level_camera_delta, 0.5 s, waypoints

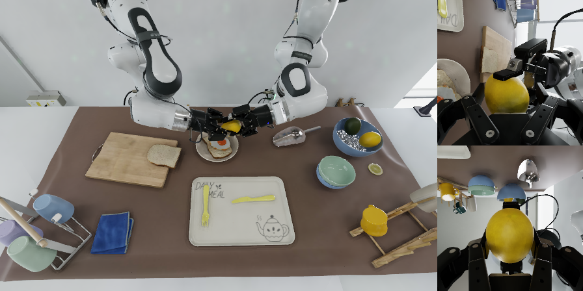R 56 578 501, 92 38 10, -11 0 99, 52. L 37 576 501, -93 34 -10, -34 -94 -3, 81. Camera 795, 1 81 59, 100 -1 0

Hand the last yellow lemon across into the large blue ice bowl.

R499501501499499500461 L502501499500500500499
